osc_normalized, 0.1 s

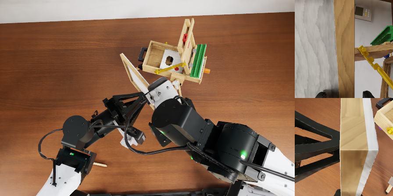R 219 -5 339, 63 36 -69, 53 -85 5, 8. L 268 37 279, 53 -84 6, -16 -17 -97, 27. Camera 27 32 896, 37 -2 -93, -5 -100 0

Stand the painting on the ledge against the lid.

[0.000, 0.000, 0.000, 0.000, 0.000, 0.000, 1.00, -0.030, 0.056, -0.003, 0.000, 0.000, 0.000, 0.41]
